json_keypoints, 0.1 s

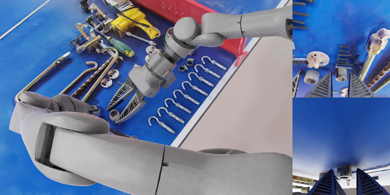R 564 179 20, 4 79 -62, -100 5 0, 45. L 615 236 28, 29 -54 -79, 88 47 0, 35. Camera -38 482 1055, 47 -33 -82, -57 -82 0
{"right": {"points": [559.6, 84.9, 93.5, 596.5, 177.9, 19.6, 531.6, 181.0, 19.7]}, "left": {"points": [580.1, 301.2, 122.4, 639.3, 248.8, 27.9, 590.4, 223.0, 27.8]}}

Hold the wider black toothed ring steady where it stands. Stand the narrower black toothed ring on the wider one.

{"right": {"points": [559.6, 84.9, 93.4, 585.0, 178.5, 19.6, 543.0, 180.5, 19.7]}, "left": {"points": [581.4, 301.5, 122.9, 630.0, 243.7, 28.2, 600.6, 228.2, 28.4]}}
